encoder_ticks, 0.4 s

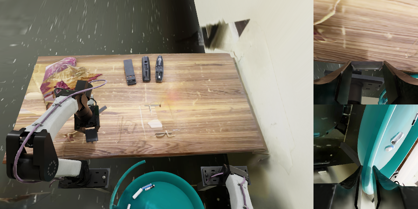R joints 155 135 111 -86 34 43, -288 -95 61, 49 39 -78, 70 35 62, 16. L joints -5 80 51 -57 -4 -14, 200 295 75, 7 6 -100, 16 -99 -5, 51. Camera -124 14 876, 49 -3 -87, -2 -100 2
3816,3585,3308,1070,2435,2534,16,1990,2961,2633,1397,2004,1885,51

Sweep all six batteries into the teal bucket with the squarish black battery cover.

3804,3485,3168,1040,2466,2552,0,2139,3129,2743,1339,2054,2049,11
